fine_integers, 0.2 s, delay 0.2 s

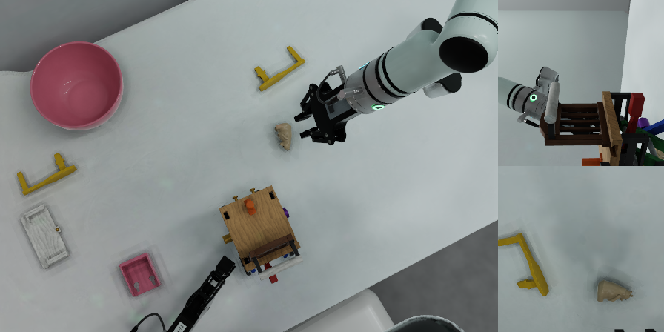R 366 -164 110, 19 39 -90, -98 16 -13, 19. L 234 40 126, 45 -89 -1, 0 1 -100, 41. Camera 171 35 949, 21 -11 -97, -47 -88 0
36626,-16419,10950,-17880,20532,2441,1908,23365,3961,12641,-4623,19703,-19572,4120

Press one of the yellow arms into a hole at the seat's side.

38316,-17270,9869,-20633,17797,728,1970,23380,3981,12645,-4633,19711,-19557,4092
